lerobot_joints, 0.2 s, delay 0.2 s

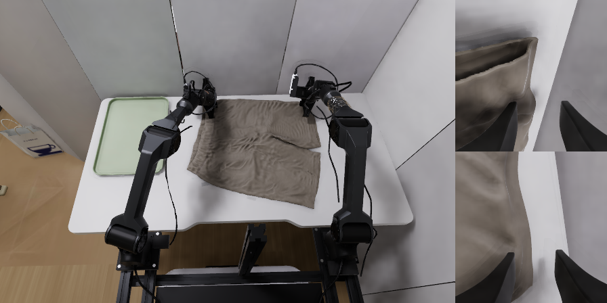R joints -1 144 -115 5 34 -85, 603 -308 29, 52 5 -85, 85 -18 50, 32. L joints -19 154 -127 -8 27 -105, 615 74 31, 60 -29 -75, 80 12 59, 33. Camera -186 42 933, 51 -2 -86, -3 -100 0
{"right_j1.pos": -1.1, "right_j2.pos": 144.2, "right_j3.pos": -115.0, "right_j4.pos": 4.6, "right_j5.pos": 33.6, "right_j6.pos": -85.3, "right_grip.pos": 32, "left_j1.pos": -19.0, "left_j2.pos": 153.5, "left_j3.pos": -127.1, "left_j4.pos": -8.2, "left_j5.pos": 26.7, "left_j6.pos": -105.2, "left_grip.pos": 33}

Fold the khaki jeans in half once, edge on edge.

{"right_j1.pos": -1.0, "right_j2.pos": 145.3, "right_j3.pos": -114.2, "right_j4.pos": 4.9, "right_j5.pos": 32.5, "right_j6.pos": -85.3, "right_grip.pos": 32, "left_j1.pos": -18.6, "left_j2.pos": 154.5, "left_j3.pos": -125.8, "left_j4.pos": -9.6, "left_j5.pos": 25.4, "left_j6.pos": -103.8, "left_grip.pos": 32}
